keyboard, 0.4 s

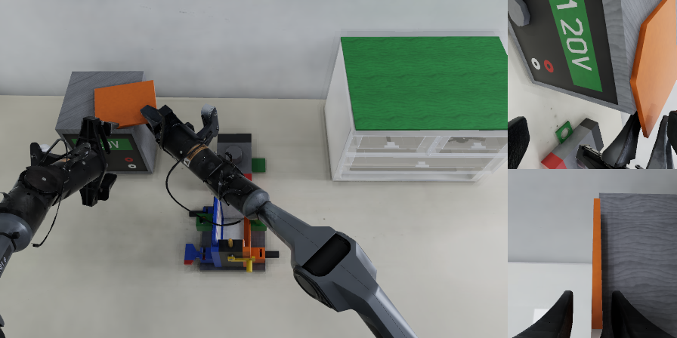R -212 670 520, -73 -1 69, -1 100 0, 26. L -279 666 430, 17 64 75, 15 -77 62, 99. Camera 865, 0 86 51, 100 0 0

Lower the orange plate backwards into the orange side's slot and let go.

R> x3 L> x1
